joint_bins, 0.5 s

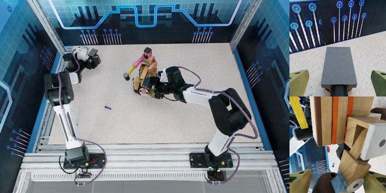R joints 29 99 53 13 -37 65, 339 6 133, 27 86 -43, -10 -42 -90, 64. L joints 11 135 82 36 33 10, 614 341 84, 89 -37 -26, -38 -93 1, 79. Camera -165 -2 933, 49 1 -87, -1 -100 -2

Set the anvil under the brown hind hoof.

128 128 128 128 128 128 176 128 128 127 129 126 127 59
